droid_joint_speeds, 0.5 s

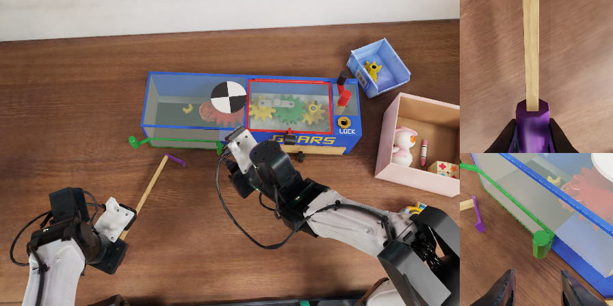R joints 38 93 38 19 -1 -2, 330 13 105, 62 52 -58, 64 -77 0, 33. L joints 17 66 27 -49 3 44, 149 282 41, 6 -5 -100, -45 -89 1, 20. Camera 28 23 885, 37 -1 -93, -5 -100 -1

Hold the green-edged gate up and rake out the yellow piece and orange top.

[-0.04, 0.24, 0.19, 0.12, -0.04, -0.02, 0.66, 0.00, 0.00, 0.00, 0.00, 0.00, 0.00, 0.92]
